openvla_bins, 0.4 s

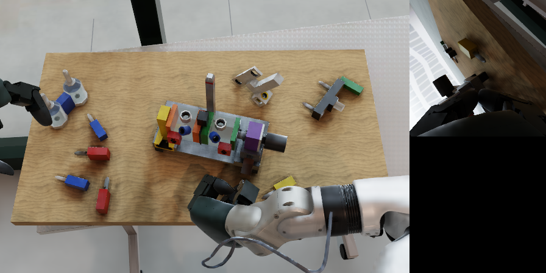R 60 75 716, 43 -52 74, -56 49 67, 0, tips -23 77 119, -20 82 117, -53 37 50. L -240 9 629, 60 64 49, 38 -76 53, 75, tips 26 36 121, 26 121 118, 49 35 46. Camera 803, -3 -46 -89

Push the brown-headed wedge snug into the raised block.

130 122 131 128 128 128 0 128 128 128 128 128 128 128 128 128 128 128 128 128 128 128 217 128 128 128 128 128 128 128 128 128
